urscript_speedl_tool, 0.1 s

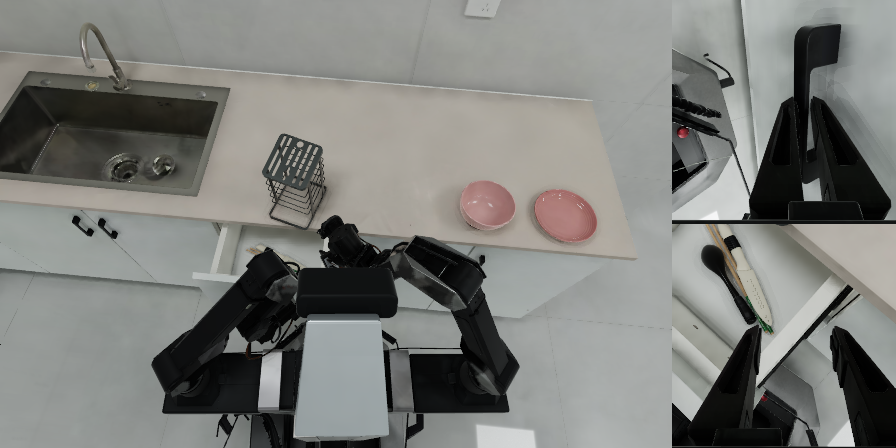R 2 956 449, -43 70 56, 80 2 60, 41. L -185 1116 340, -17 81 57, 9 -56 82, 9. Camera 988, 2 88 48, 100 -2 0

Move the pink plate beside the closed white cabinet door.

speedl(in_tool([-0.010, 0.079, -0.059, -0.16, 0.17, 0.42]), a=5) # right
rq_move(142) # right
speedl(in_tool([-0.018, 0.108, 0.077, -0.18, 0.05, -0.03]), a=5) # left
rq_move(255) # left
